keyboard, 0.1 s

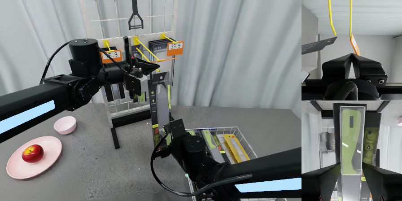R 52 449 380, -36 27 89, -93 0 -37, 41. L 12 193 417, 93 2 36, 1 -100 2, 0. Camera 709, -1 60 80, 100 1 0

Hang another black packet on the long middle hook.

R> x41
